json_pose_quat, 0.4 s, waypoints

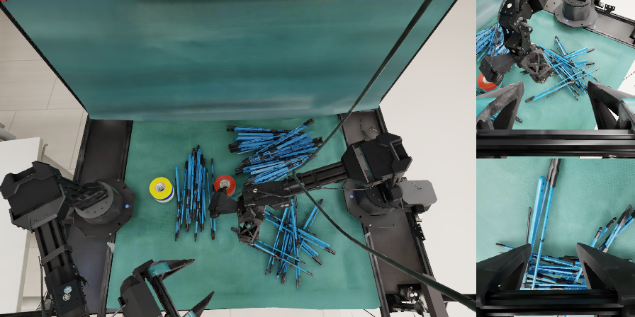R -102 -39 95, -15 -9 -99, 95 -30 -11, 44. L -258 96 365, 49 -76 -43, -84 -55 1, 70. Camera -287 19 980, 43 -2 -90, -4 -100 0
{"right": {"position": [-0.102, -0.039, 0.095], "rotation": [0.009, -0.802, -0.591, 0.085], "gripper": 0.044}, "left": {"position": [-0.258, 0.096, 0.365], "rotation": [0.258, 0.746, -0.401, 0.465], "gripper": 0.070}}

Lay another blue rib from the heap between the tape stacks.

{"right": {"position": [-0.119, -0.055, 0.090], "rotation": [0.023, -0.836, -0.539, 0.099], "gripper": 0.045}}
